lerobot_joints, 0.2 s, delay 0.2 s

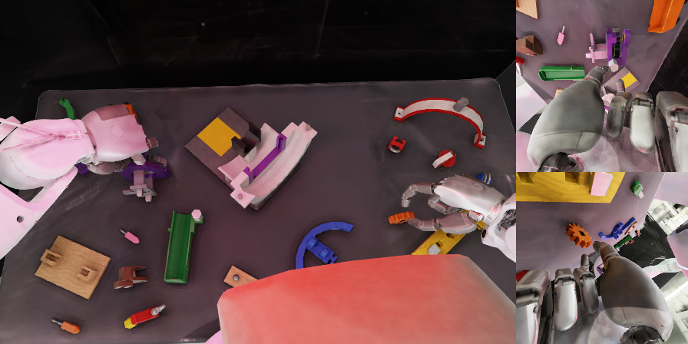R joints 81 -77 -28 96 -83 -14 22, 365 -246 68, -7 58 -81, -99 -13 -1, 25, tips -46 -78 198, -44 -110 198, -25 -78 96, -5 -81 91, 14 -87 81. L joints 76 -73 5 97 -142 4 30, 471 305 169, 27 17 -95, 69 -72 7, 27, tips -46 77 195, -45 111 195, -26 76 99, -5 79 94, 13 84 84. Camera 175 75 803, 37 -1 -93, -3 -100 0
{"right_j1.pos": 81.2, "right_j2.pos": -76.9, "right_j3.pos": -28.4, "right_j4.pos": 96.4, "right_j5.pos": -82.5, "right_j6.pos": -14.2, "right_j7.pos": 21.7, "right_grip.pos": 26, "right_thumb_x.pos": -46.0, "right_thumb_y.pos": -77.6, "right_thumb_z.pos": 197.7, "right_index_x.pos": -44.2, "right_index_y.pos": -110.1, "right_index_z.pos": 197.7, "right_middle_x.pos": -24.9, "right_middle_y.pos": -77.7, "right_middle_z.pos": 96.4, "right_ring_x.pos": -4.7, "right_ring_y.pos": -80.5, "right_ring_z.pos": 90.7, "right_little_x.pos": 13.5, "right_little_y.pos": -87.0, "right_little_z.pos": 81.4, "left_j1.pos": 76.3, "left_j2.pos": -73.4, "left_j3.pos": 5.2, "left_j4.pos": 97.0, "left_j5.pos": -141.6, "left_j6.pos": 3.7, "left_j7.pos": 29.8, "left_grip.pos": 28, "left_thumb_x.pos": -45.8, "left_thumb_y.pos": 76.8, "left_thumb_z.pos": 195.4, "left_index_x.pos": -45.1, "left_index_y.pos": 111.0, "left_index_z.pos": 195.4, "left_middle_x.pos": -26.5, "left_middle_y.pos": 76.1, "left_middle_z.pos": 98.8, "left_ring_x.pos": -5.4, "left_ring_y.pos": 78.8, "left_ring_z.pos": 93.9, "left_little_x.pos": 13.2, "left_little_y.pos": 84.3, "left_little_z.pos": 83.6}

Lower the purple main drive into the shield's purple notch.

{"right_j1.pos": 81.2, "right_j2.pos": -76.9, "right_j3.pos": -28.4, "right_j4.pos": 96.4, "right_j5.pos": -82.5, "right_j6.pos": -14.2, "right_j7.pos": 21.7, "right_grip.pos": 26, "right_thumb_x.pos": -46.0, "right_thumb_y.pos": -77.6, "right_thumb_z.pos": 197.7, "right_index_x.pos": -44.2, "right_index_y.pos": -110.2, "right_index_z.pos": 197.7, "right_middle_x.pos": -24.9, "right_middle_y.pos": -77.7, "right_middle_z.pos": 96.4, "right_ring_x.pos": -4.7, "right_ring_y.pos": -80.5, "right_ring_z.pos": 90.7, "right_little_x.pos": 13.5, "right_little_y.pos": -87.0, "right_little_z.pos": 81.4, "left_j1.pos": 83.6, "left_j2.pos": -70.6, "left_j3.pos": -5.2, "left_j4.pos": 89.8, "left_j5.pos": -141.7, "left_j6.pos": -8.9, "left_j7.pos": 36.7, "left_grip.pos": 31, "left_thumb_x.pos": -45.7, "left_thumb_y.pos": 76.8, "left_thumb_z.pos": 195.4, "left_index_x.pos": -45.0, "left_index_y.pos": 110.9, "left_index_z.pos": 195.4, "left_middle_x.pos": -26.5, "left_middle_y.pos": 76.1, "left_middle_z.pos": 98.8, "left_ring_x.pos": -5.4, "left_ring_y.pos": 78.8, "left_ring_z.pos": 93.9, "left_little_x.pos": 13.2, "left_little_y.pos": 84.3, "left_little_z.pos": 83.6}
